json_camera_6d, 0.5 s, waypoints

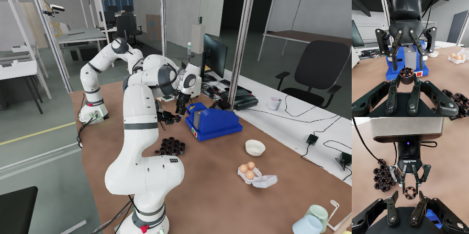R 16 -12 1262, -28 83 48, -21 -54 81, 68. L 7 14 1283, 93 13 33, 21 54 -81, 43. Camera 853, 0 -83 -55
{"right": {"position": [0.016, -0.012, 1.262], "rotation": [-0.935, -0.126, -0.331, -0.215, -0.541, 0.813], "gripper": 0.068}, "left": {"position": [0.007, 0.014, 1.283], "rotation": [0.289, -0.828, -0.481, 0.211, 0.545, -0.811], "gripper": 0.043}}

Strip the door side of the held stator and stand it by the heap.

{"right": {"position": [0.019, -0.005, 1.271], "rotation": [-0.932, -0.134, -0.336, -0.217, -0.537, 0.815], "gripper": 0.068}, "left": {"position": [0.007, 0.013, 1.284], "rotation": [0.286, -0.829, -0.482, 0.214, 0.545, -0.811], "gripper": 0.003}}
